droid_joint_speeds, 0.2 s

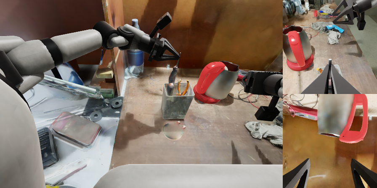R joints -90 97 -105 -128 -90 1 -30, 431 -326 258, 82 -17 -54, 17 98 -6, 62. L joints -59 39 -55 -93 54 9 -61, 504 -62 305, -18 -93 -33, -98 17 7, 3. Torso joints 650. Base. Camera 66 61 567, 70 0 -72, 0 -100 0

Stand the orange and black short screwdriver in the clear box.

[0.00, 0.00, 0.00, 0.00, 0.00, 0.00, 0.00, 0.30, 0.18, -0.04, -0.08, 0.10, -0.16, -0.17, 0.01, 1.00, 0.000, 0.000, 0.000, 0.00]
